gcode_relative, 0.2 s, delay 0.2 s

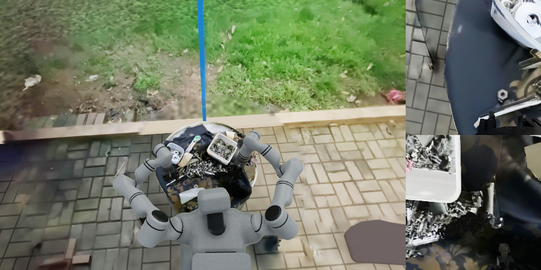R 292 -117 68, -22 24 -94, -50 -86 -10, 8. L 316 221 36, 0 0 -100, 25 -97 0, 34. Camera -166 46 1204, 56 -1 -83, -4 -100 -2

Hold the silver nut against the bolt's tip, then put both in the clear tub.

T1 G91 G1 X-1.5 Y26.0 Z4.5 A3.6 B4.9 C-5.4 S0.0
T2 G91 G1 X0.0 Y0.0 Z0.0 A0.0 B0.0 C0.0 S33.1
